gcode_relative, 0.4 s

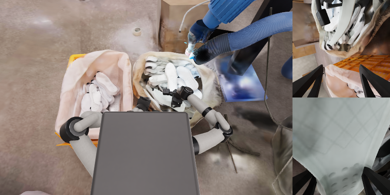R 471 -200 349, 0 24 -97, 98 -20 -5, 71. L 377 -9 497, 74 -34 -58, -53 24 -82, 63. Camera -180 2 1426, 54 -1 -84, 1 -100 1

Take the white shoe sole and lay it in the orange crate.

T1 G91 G1 X-6.6 Y17.0 Z24.2 A0.5 B0.1 C-0.2 S29.7
T2 G91 G1 X8.4 Y-25.7 Z-3.7 A4.4 B-3.0 C-5.3 S64.7
